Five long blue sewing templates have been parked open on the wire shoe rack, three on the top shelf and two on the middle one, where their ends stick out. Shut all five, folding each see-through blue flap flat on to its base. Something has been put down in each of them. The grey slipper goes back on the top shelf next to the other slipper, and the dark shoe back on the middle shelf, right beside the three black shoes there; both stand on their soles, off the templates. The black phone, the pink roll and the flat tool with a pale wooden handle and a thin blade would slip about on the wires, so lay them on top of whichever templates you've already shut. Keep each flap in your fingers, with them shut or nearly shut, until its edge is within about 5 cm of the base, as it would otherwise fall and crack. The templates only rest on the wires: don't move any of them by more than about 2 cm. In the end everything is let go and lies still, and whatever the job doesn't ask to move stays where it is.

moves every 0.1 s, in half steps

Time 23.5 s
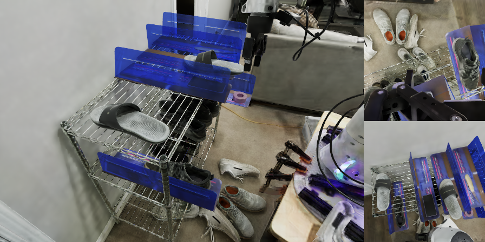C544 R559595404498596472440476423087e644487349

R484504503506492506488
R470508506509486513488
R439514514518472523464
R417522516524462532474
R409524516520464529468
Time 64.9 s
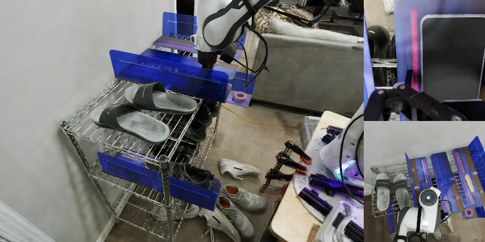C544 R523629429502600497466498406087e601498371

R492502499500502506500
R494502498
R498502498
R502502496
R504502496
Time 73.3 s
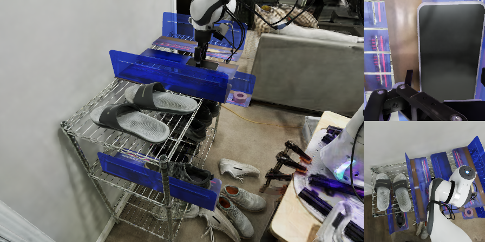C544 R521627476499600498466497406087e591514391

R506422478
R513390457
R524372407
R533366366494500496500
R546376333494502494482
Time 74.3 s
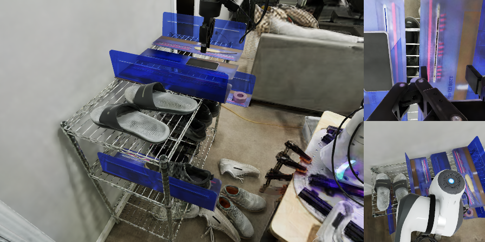C544 R522590436496600493467492406050e613492367

R574460303499508490482
R574480303501508490489
R569518338501508490500
R563546374503508490500
R553568427505506492500
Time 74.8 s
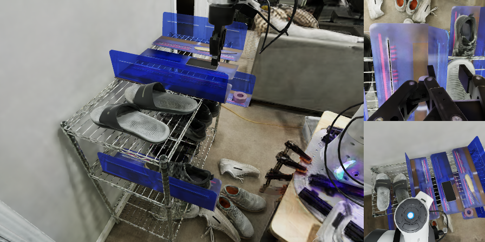C544 R528588405499599490466490406035e628487355

R541578465504506494500
R531568486504506494500
R524552494504506496500
R516532495504506496500
R512518495504506496500
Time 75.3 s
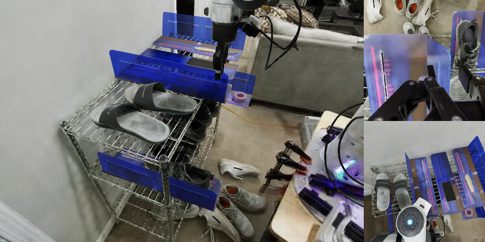C544 R531598402500600490466491407035e628487355

R512510495504506496500
R512508495504506496500
R512508495504506496500
R512508495504504496500
R512506497504504498500
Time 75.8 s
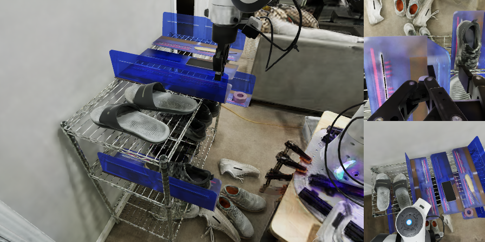C544 R531599402501600491464492407035e628487355

R510504499
R508500501
R508496501
R506494500
R502494500
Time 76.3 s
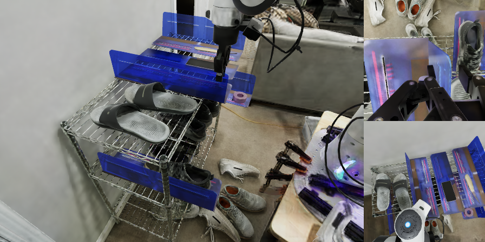C544 R532599402501600492463493407035e629487355

hold
hold
hold
hold
hold
R498504502500500498484
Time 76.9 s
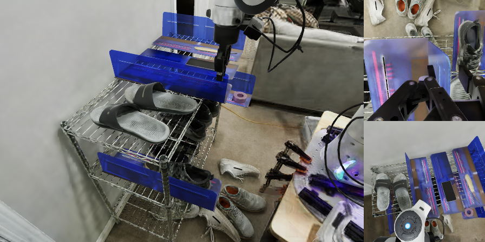C544 R532599402500600492463493407034e629487354

R498504502500500498484
R498504506496500500477
R499504510492500501487
R504504524480500505491
R508504535469498510500
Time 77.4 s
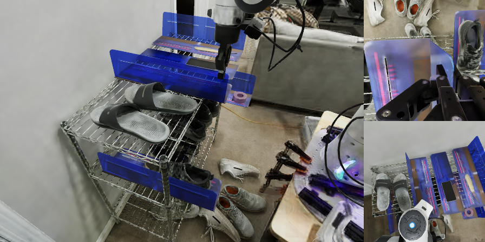C544 R533599404499599489462490408010e629487355

R511504545459496513500
R512504555455494513500
R510506559453494515500
R504510558453494515500
R500516556451492517500
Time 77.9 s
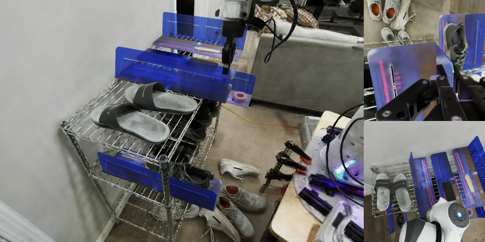C544 R539601413492593465463464414010e624489362

R498520556451492519500
R496526556452492521500
R494530556452494523500
R492534552452494523500
R490536551452494523500
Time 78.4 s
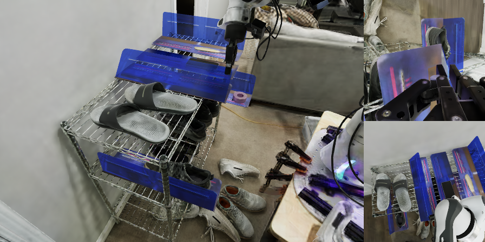C544 R543607421484579441468439427010e612495375

R489540549452494525500
R487542547454496525500
R485546545458496525500
R485548543464496524500
R485542543473496520500
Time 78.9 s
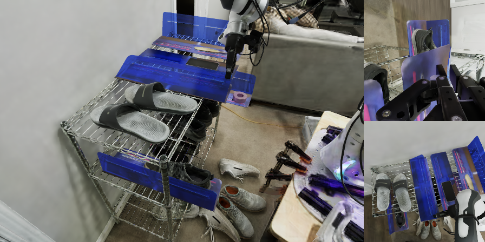C544 R545617427479561424475421444010e602506390

R485534543481496519500
R488520553489496515507
R494512564495498514507
R494506560497498512507
R497496546495498512500
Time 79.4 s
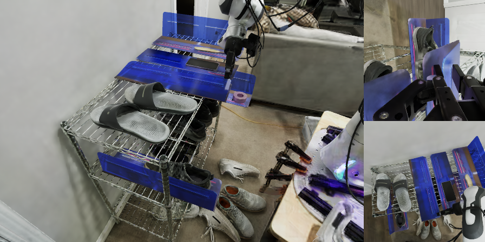C544 R546621434477558422477419447018e599513398

R494490530493496512500
R493490518493496512500
R491490511493496512500
R491492507495496512500
R491492507495496512500
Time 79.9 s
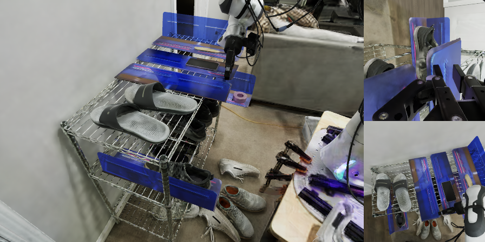C544 R546621436477557421477418447019e599515399

R491492507495496512500
R491492507495498510500
R494496506495500508500
R494498504
R494498500
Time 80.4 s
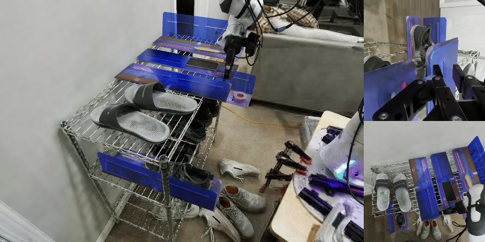C544 R546620438476554420482416449019e600516401

R494498498
R496498498
hold
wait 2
R502480504
R505462510
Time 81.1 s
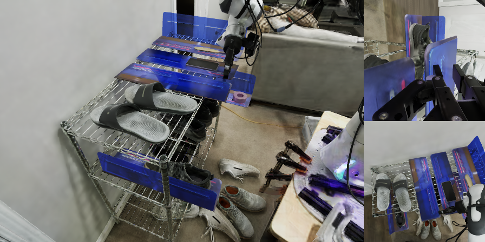C544 R545619438475554419483416449019e600516402

R501442548514502499505
R496430584528506498505
R487438627548508499510
R481454657562512498506
R474480675570512497518
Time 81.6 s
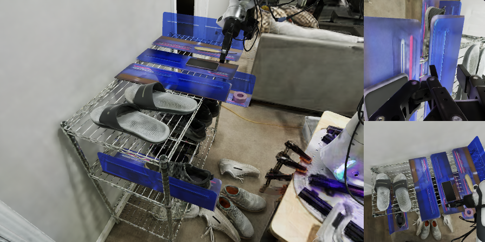C544 R542610454470566431484425435030e602514401

R470500678571512495513
R466520678571510493523
R464532680571510493513
R461542684571508493516
R461546686571508493508
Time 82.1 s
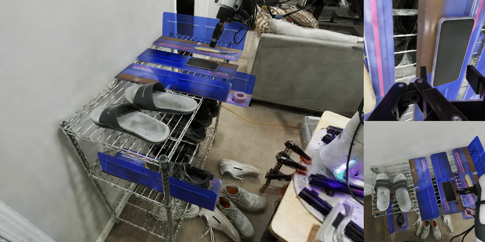C544 R534610486464588468477458412055e600515401

R463546684569506495505
R463542682569504495500
R472532648557502494500
R478524615545502493500
R487512573528500494500
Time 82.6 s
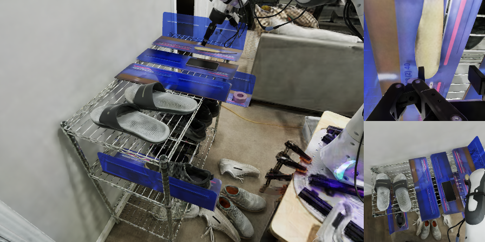C544 R527617515463593503472492404059e595525405

R493504546521498493500
R498498530514498495500
R500496522512498495500
R501496518510498495500
R501498516510498495500
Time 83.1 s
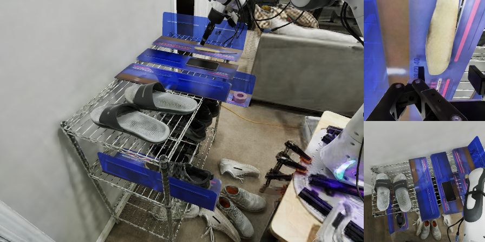C544 R526617519463593508472497404059e594527406

R501500512508498495500
R502502506506498494500
R502502504
hold
hold
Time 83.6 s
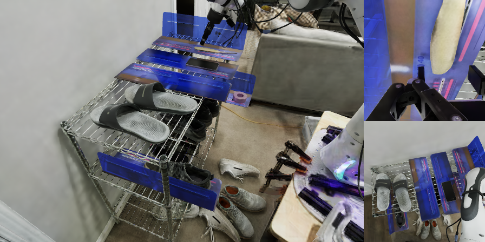C544 R526617520465593510473501404059e592527405

hold
hold
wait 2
R500510498
R500520498
R500536496498502502500
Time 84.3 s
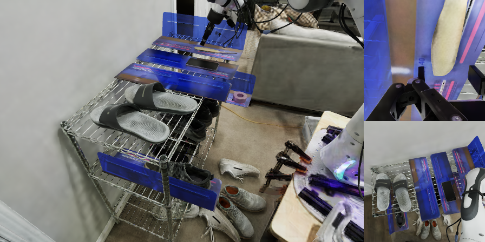C544 R527618520466593510473501404059e592528406

R498550496
R496548496498502502495
R494544496500502504495
R492528495
R492514495500500506500
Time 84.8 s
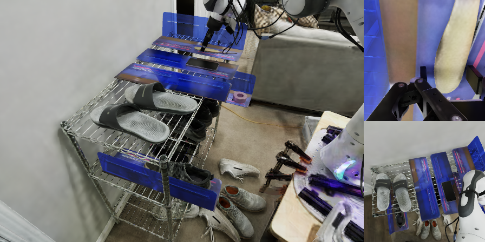C544 R528626520468594511472502404055e591531407

R492504493498500506500
R492502493497500508500
R492502493497500508500
R492502493497500508500
R492502493498500506460
R496504494498500504460
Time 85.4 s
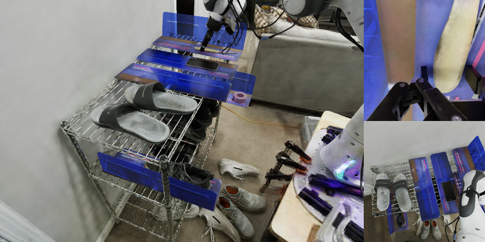C544 R527626520466593511472501404047e591531407

R498504494498500502460
R500508494498500502460
R502500494498500502460
R502494494500500500460
R502478494500500500460
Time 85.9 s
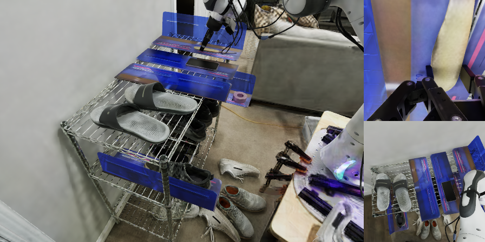C544 R526626520465593510472500404039e592531407

R502462494
R502456494
R502452494
R505462492
R507472490
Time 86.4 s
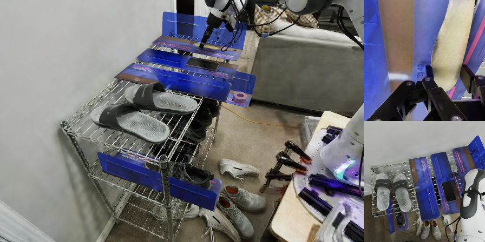C544 R525622521464592512472501404039e592529407

R509482489
R509484489
R511486487
R511490491
R511494493
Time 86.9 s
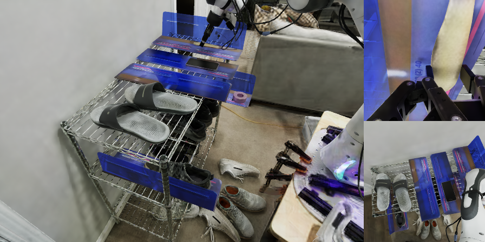C544 R526620520464593511473501404039e593528406

R508498497
R504502498
hold
R498504500
R496502500
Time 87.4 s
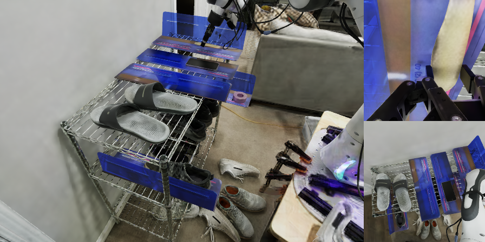C544 R527620519465593510472500404039e593527406

R496500502
hold
hold
hold
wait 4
R489498479
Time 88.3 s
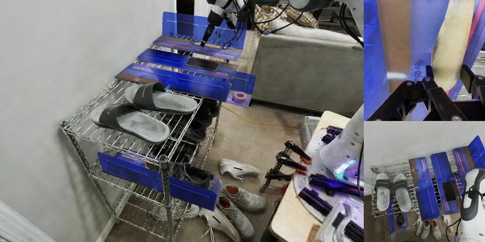C544 R527620519465593510472500404039e593527406

R479492454
R460486409
R449476372
R444474346
R448472330
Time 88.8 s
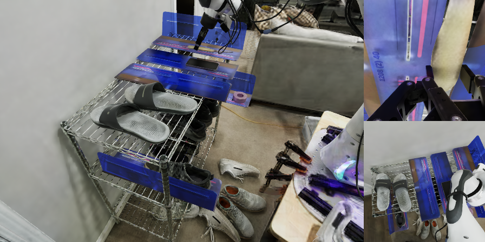C544 R517618506465593510473500404039e590521398

R456478327
R462482327
R464488331
R461492333
R459494335
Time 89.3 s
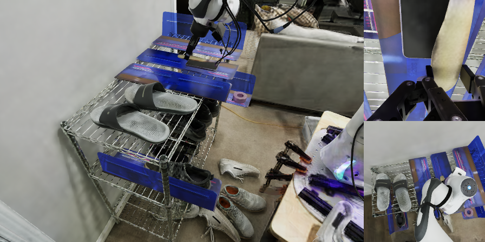C544 R505616475466593509473500404039e591509381

R457494337
R457494343502504502490
R456494347
R465500373
R471508398
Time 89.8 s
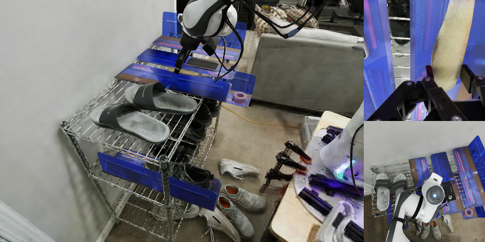C544 R493617443466594510471500404039e592503369

R486518437
R496528468
R503532488
R502536500
R496532504
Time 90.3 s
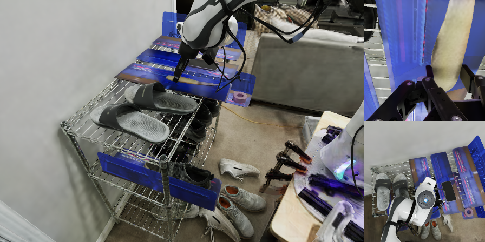C544 R493622436467594510471500404039e591503367

R492526505
R492518505
R490510505
R490504505
R490502505500500506490
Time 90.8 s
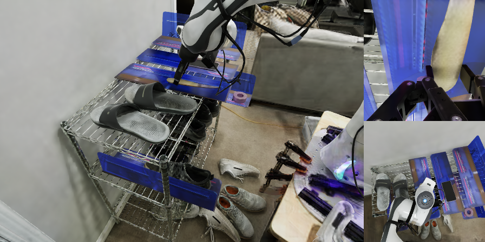C544 R493624436468594511471501404039e590504367

R490504505500500506515
R490504505500500506515
R491504507502498504515
R496504506502498502510
R496504504
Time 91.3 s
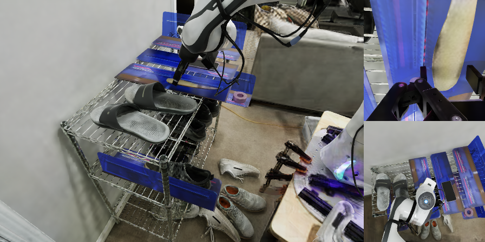C544 R493625437466593511470500405054e590504368

R496502502
R496500502
hold
hold
hold
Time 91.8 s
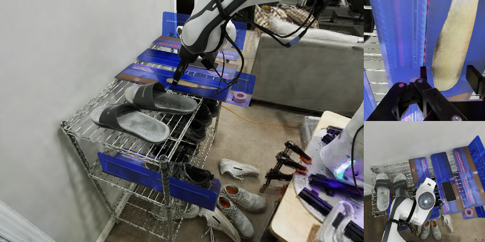C544 R492625437465593511471500404054e590504368

hold
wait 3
R502482500
R502464500
R519434515
R538410531496500496500
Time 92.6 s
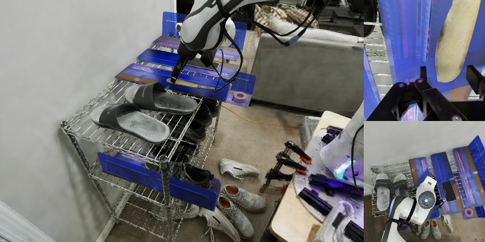C544 R491621439464593512471501404054e591503368

R574402559493502491500
R601404583491504487500
R620414598491504485500
R627424607491504485500
R627432607491502485495
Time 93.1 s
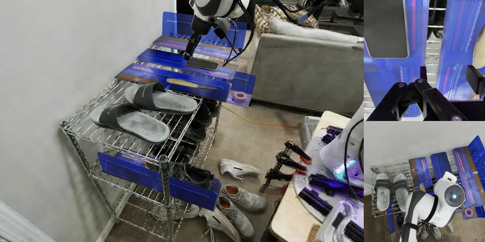C544 R508605458469594509468499405054e600499371

R623438605491500485495
R621442605491500483491
R621446607491500483500
R621450611493502481493
R620456617493502481500
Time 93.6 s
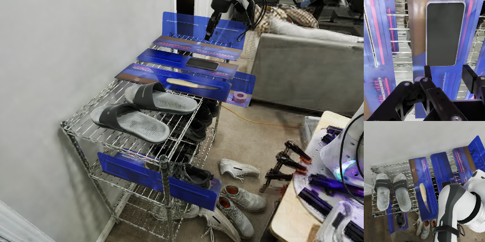C544 R530594480474596505466496406043e605498378

R622466621493502479494
R622474625493502479500
R622482627493502479494
R621488629493502479500
R621494631491504479500
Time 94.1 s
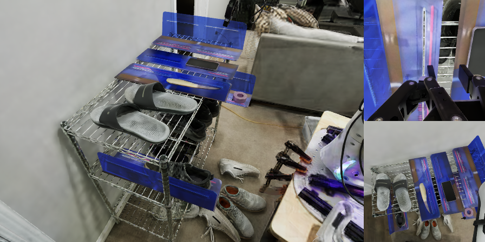C544 R553588503481598503464496407035e605505390

R621496633491504479500
R617504632491504479500
R613510630493504481500
R583528604493502485500
R555542578495502488500
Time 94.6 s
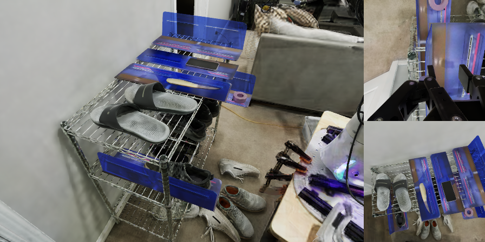C544 R575590526489599499461495408035e606518407

R521556544497500492500
R499560520496500494500
R492546505
R492528503
R498510506
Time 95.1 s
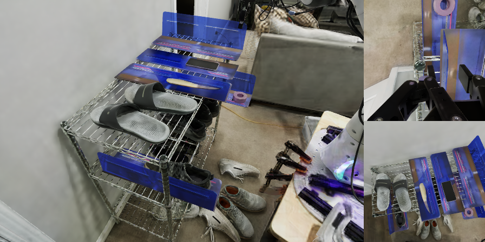C544 R576601529492600497462494408035e606527414

R500498506
R502492506
R502492506
R502492504
R502494504
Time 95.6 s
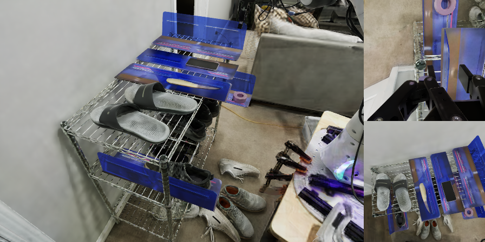C544 R576601529492600497462494407035e606527414

R504496502
R504496500
R504498500
hold
hold
